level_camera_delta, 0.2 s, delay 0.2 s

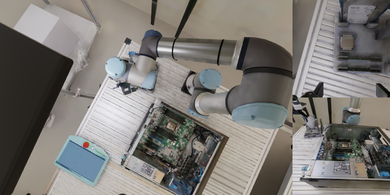R -110 862 152, 0 100 0, 98 0 -21, 89. Camera 1028, 1 100 7, 100 -1 0

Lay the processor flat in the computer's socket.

R503503512500498500500
